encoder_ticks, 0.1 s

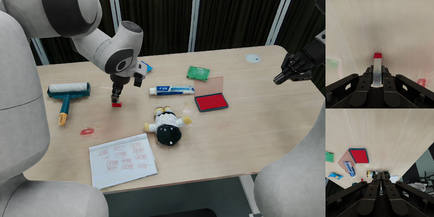R joints -5 22 -31 -114 41 93 -17, 460 -398 192, -10 70 -71, -99 -14 0, 2. L joints -6 28 -5 -122 34 143 13, 557 191 50, 3 30 -95, -99 11 0, 14. Camera -138 40 740, 67 -4 -74, -7 -100 -1
1990,2296,1695,755,2509,3102,1850,2,1984,2361,1993,662,2439,3677,2195,14

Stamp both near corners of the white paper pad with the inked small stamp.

1990,2296,1695,755,2509,3102,1850,0,1985,2355,1993,655,2439,3677,2195,0
